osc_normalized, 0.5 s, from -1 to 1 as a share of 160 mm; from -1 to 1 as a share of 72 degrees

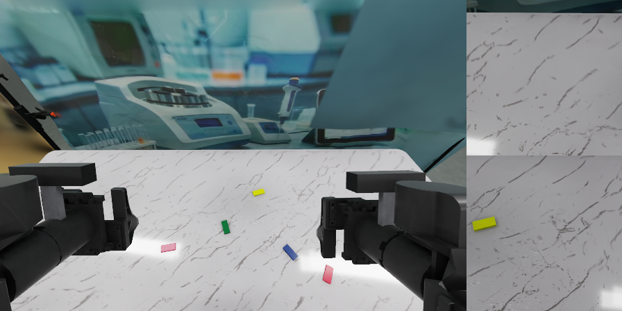R 332 -217 232, 74 2 -68, 3 -100 0, 74. L 344 224 254, 79 0 -61, 0 -100 0, 73. Camera 182 -12 619, 69 1 -72, 1 -100 -1

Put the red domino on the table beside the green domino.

[-0.182, -0.025, -0.404, 0.032, 0.099, -0.156, -0.24, 0.000, 0.000, 0.000, 0.000, 0.000, 0.000, -0.98]
